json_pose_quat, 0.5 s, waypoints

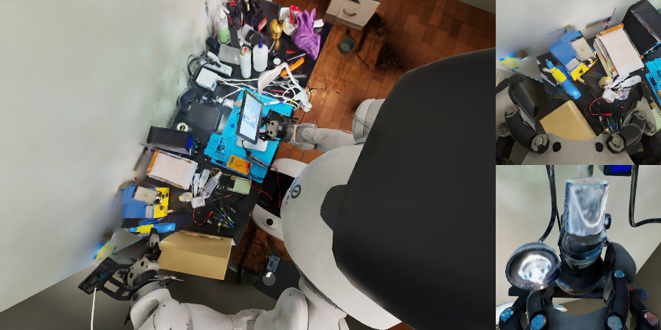R 332 -196 183, 97 26 4, -26 97 0, 64. L 458 345 351, 78 -22 -58, -28 -96 -1, 120. Camera 236 33 895, 5 -10 -99, -90 -44 0
{"right": {"position": [0.332, -0.196, 0.183], "rotation": [0.714, -0.092, 0.687, 0.093], "gripper": 0.064}, "left": {"position": [0.458, 0.345, 0.351], "rotation": [0.062, 0.880, -0.128, 0.453], "gripper": 0.120}}

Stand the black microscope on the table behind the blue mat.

{"right": {"position": [0.332, -0.196, 0.195], "rotation": [0.718, -0.091, 0.683, 0.094], "gripper": 0.023}}
